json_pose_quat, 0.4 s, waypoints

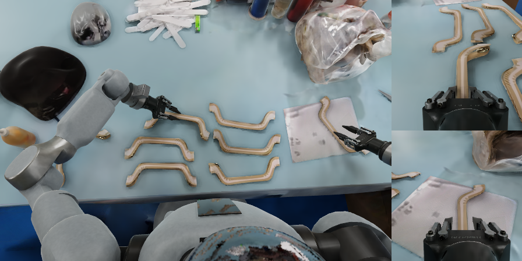R 326 -530 51, 61 35 -71, 50 -87 0, 41. L 431 87 12, -16 -68 -71, -97 23 0, 26. Camera 107 37 1015, 25 -2 -97, -6 -100 0
{"right": {"position": [0.326, -0.530, 0.051], "rotation": [0.098, -0.894, -0.238, -0.366], "gripper": 0.041}, "left": {"position": [0.431, 0.087, 0.012], "rotation": [0.298, 0.576, -0.724, 0.235], "gripper": 0.026}}

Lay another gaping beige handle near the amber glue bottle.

{"right": {"position": [0.333, -0.478, 0.076], "rotation": [0.119, -0.878, -0.291, -0.362], "gripper": 0.042}, "left": {"position": [0.416, 0.137, 0.080], "rotation": [0.288, 0.602, -0.701, 0.252], "gripper": 0.000}}
